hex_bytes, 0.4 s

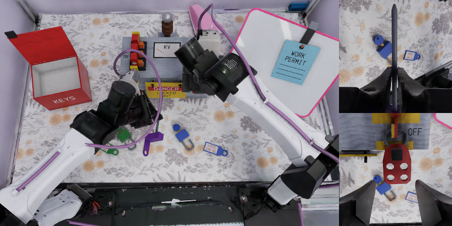R 90 674 311, 1 84 54, 100 0 -1, 58. L -37 729 229, 55 70 46, 79 -62 1, 7. Camera 893, 0 95 31, 100 0 0

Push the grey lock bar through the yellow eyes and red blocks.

80078B7AB7FC8CD84E822A427DB7876DB8F183EFFF
